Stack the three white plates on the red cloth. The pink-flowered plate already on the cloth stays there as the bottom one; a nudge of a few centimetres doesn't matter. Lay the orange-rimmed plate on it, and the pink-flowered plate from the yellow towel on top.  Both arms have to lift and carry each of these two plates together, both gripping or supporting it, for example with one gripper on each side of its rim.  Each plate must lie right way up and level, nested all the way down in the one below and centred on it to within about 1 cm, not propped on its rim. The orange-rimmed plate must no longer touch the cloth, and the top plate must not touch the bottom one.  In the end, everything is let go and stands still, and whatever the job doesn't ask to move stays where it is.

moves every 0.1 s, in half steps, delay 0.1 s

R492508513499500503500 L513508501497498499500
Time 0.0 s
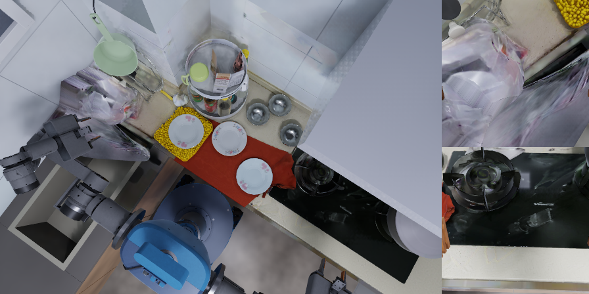C581 R595741188543562565584498446069 L384742309531582548537536414068

R483512528499500506500 L527516501493494497500
R470522549497498509500 L546526500489490495500
R461530564496498512500 L562534502488488493500
R451540578495498513492 L574542503486488493493
R444546588494498516492 L582548503482486491493
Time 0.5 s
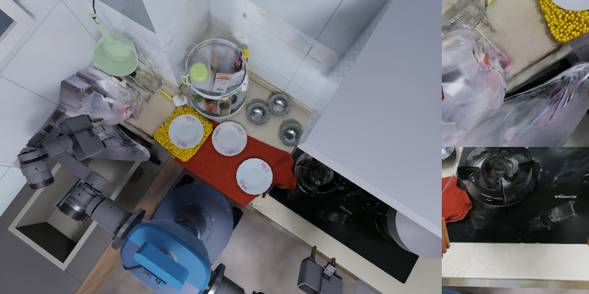C581 R587748202536568564584506446063 L398749310532585542546525415064

R443548591495496518494 L586552502480484492493
R444548593493496519500 L586552502480484492495
R443548594492496517494 L584552504480484492494
R442550592492496517495 L586552502480482492495
R442552592493498519495 L585552501480482492494
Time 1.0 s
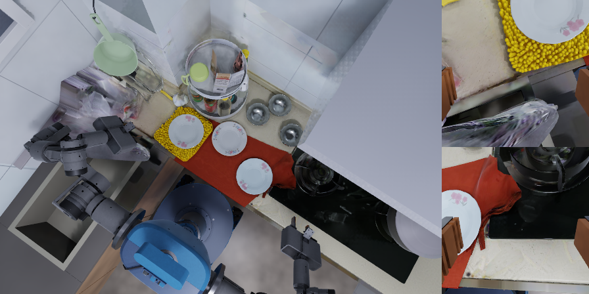C581 R571762227521578560583518448054 L422763310533589530561504421055

R442554592493496519495 L583552502479482490495
R440554591493496522494 L583552502478482488494
R442552590493496522495 L583556502476482490494
R442554592493496522494 L583556502476482490493
R442554592492498524495 L582558500476480490494
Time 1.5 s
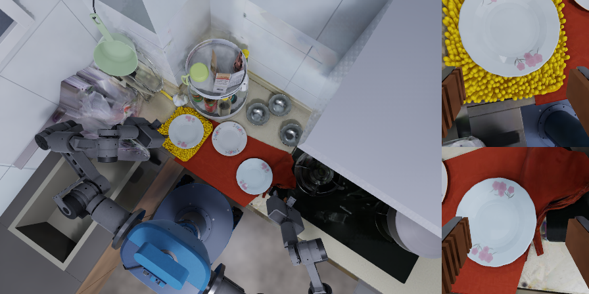C581 R558775249505583555580530448045 L443775311538591519573483433046

R441558588492496524493 L582558500475480488493
R441556588492496524494 L582558500473480489494
R441560588492496527500 L582560500472476487500
R440562586490496528500 L581562499471476486500
R443564584490498531500 L578568498467474486500
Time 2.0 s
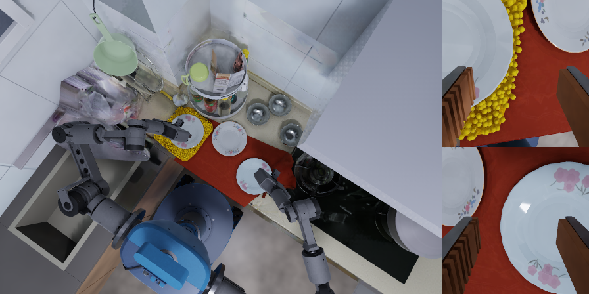C581 R542792275480586547571546447037 L468792312548588504581457460038

R439568582489498534500 L578570501466472485500
R450566565490498531500 L567566499469474487500
R456558553492498527500 L554560495472476487500
R465546538496498515500 L538548496486488493500
R475538527 L528540495
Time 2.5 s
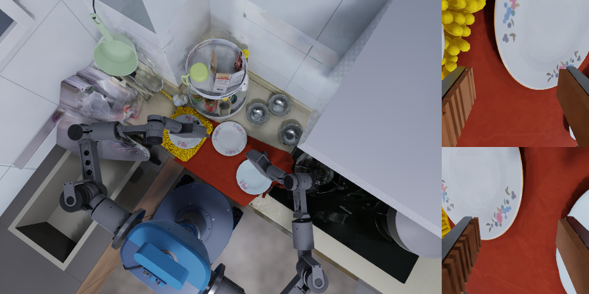C581 R530809290458581540558558443037 L484809312558581493581442491038

R483526518 L518528495
R488516511 L511518495
R494506506 L505510497
hold
R499496503
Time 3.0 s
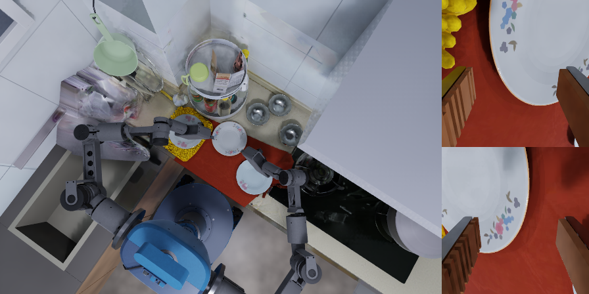C581 R527813293457581540558558444037 L487813312558581494581442491038

R499496503
hold
hold
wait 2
R496510505500500500492 L501508502500500500492
R494518509500500500492 L503518505500500500492
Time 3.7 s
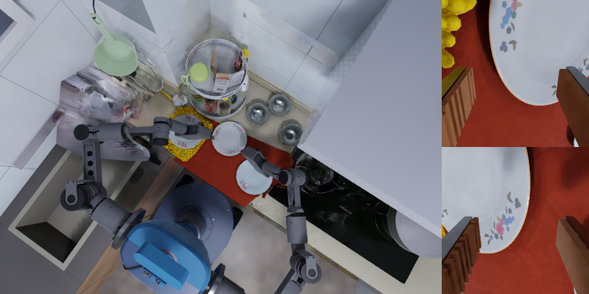C581 R527813293457581540559558444035 L487813312558581494581442491036

R491528511500500500490 L506530506500500500489
R487534513500500500492 L508536504500500500491
R486532512500500500493 L511532502500500500493
R488528511500500500495 L512528499500500500494
R489520509500500500495 L511520498500500500494
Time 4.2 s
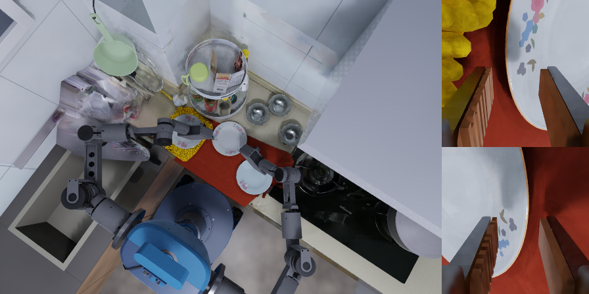C581 R525821297458581540559558444019 L490822313558581494581442491020

R488514508 L512514499
R492508506500498500494 L509510499500500500494
R495506503500498500495 L506506498500500500495
R498506501500500500491 L502504499500500500491
R500504500500500500491 L500504500500500500495
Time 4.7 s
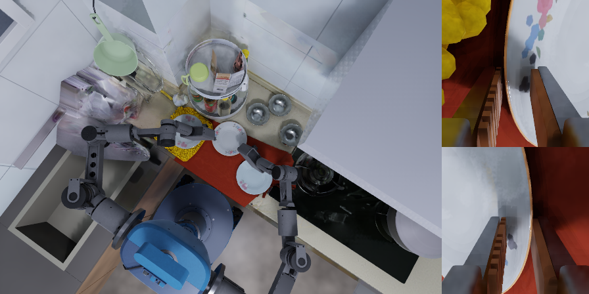C581 R523823298458581540559558444010 L492824313558581494581442491011

R500500500500500500493 L500502500500500500494
R500500500500500500495 L500500500500500500494
R500500500500500500495 L498502501498500501494
hold
hold
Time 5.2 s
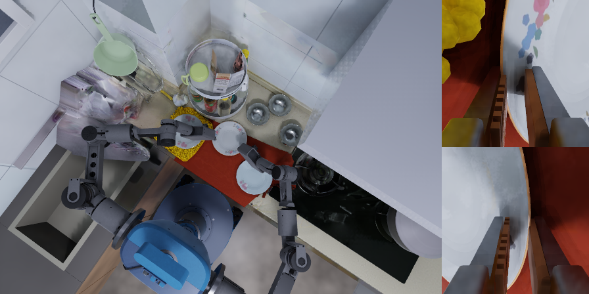C581 R523824298458581540559558444008 L492824313558581494580441491008

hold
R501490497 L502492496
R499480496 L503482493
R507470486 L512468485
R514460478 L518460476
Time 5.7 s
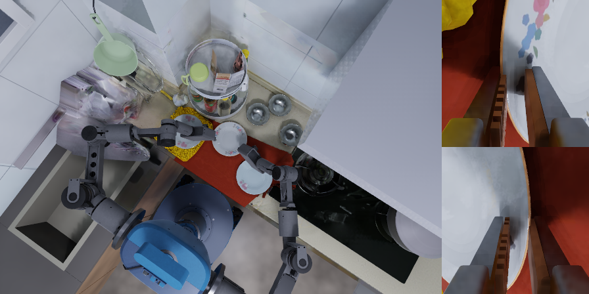C581 R524821297458581540559558444008 L492822312558581493581442492008

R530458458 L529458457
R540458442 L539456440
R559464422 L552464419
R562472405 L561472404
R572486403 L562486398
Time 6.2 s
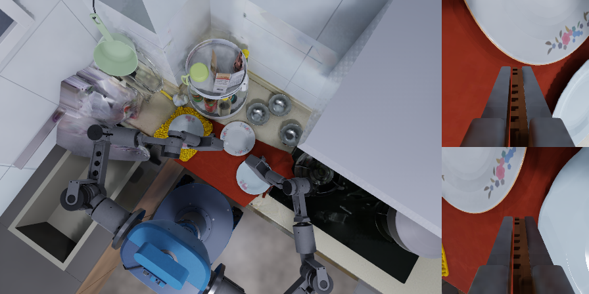C581 R534811279457581540559558444000 L504811293558581493581442493000

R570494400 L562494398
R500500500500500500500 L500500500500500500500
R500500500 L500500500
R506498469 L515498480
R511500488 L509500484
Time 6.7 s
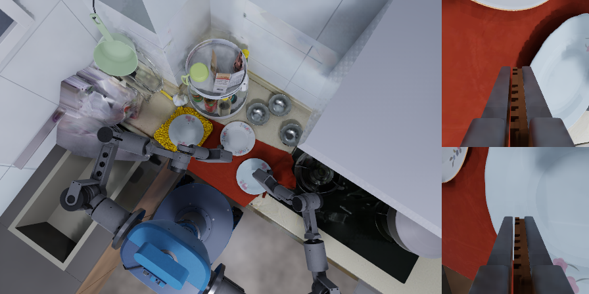C581 R539810268457581539560558445000 L511810284558582494581442493000

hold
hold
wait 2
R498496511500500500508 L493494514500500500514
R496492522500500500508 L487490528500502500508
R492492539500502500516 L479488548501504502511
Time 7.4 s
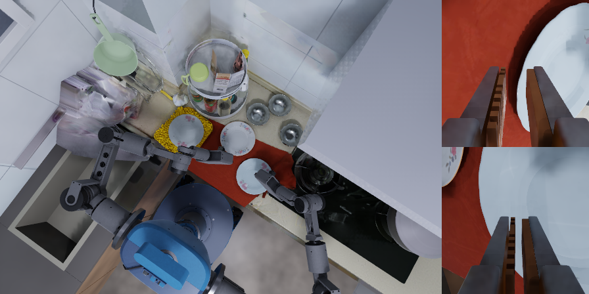C581 R540809269458581540560558444004 L510810284558581493581442492009

R489494551500504500514 L471486565501504502512
R484502562500502500519 L465496581501506502519
R483510572500502500517 L460508592499506503516
R485516563501504502500 L465516581499504503500
R484520552 L471522568501504502500
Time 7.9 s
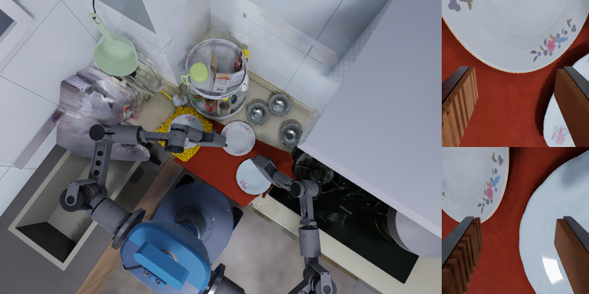C581 R538810285459581541558558443036 L502809305556583491581444486036

R487520538498502501500 L477522552
R489516527 L484520537498502501500
R491512518 L490514524
R495508511 L493510514
R499504506 L496506505
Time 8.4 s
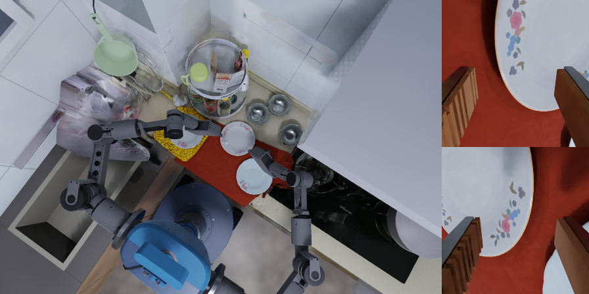C581 R536814293459581542556559442036 L497814315555583490581444484036

hold
hold
hold
R496508501500500500492 L504508499500500500492
R493516504500500500492 L507516500500500500492
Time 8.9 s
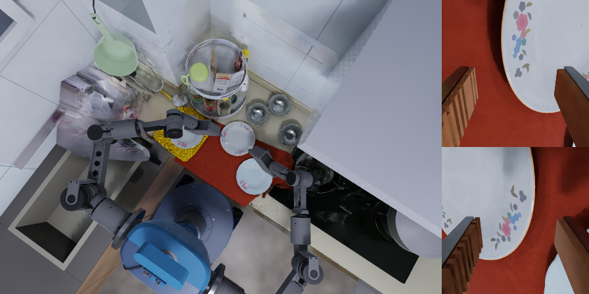C581 R536814294459581542556559442033 L497814316555583490582444484034

R492524506500500500491 L509522499500500500491
R492528506500500500493 L511528498500500500493
R491528508500500500494 L512528497500500500493
R489526509500500500495 L512526497500500500494
R488520508500500500495 L512518497500500500495
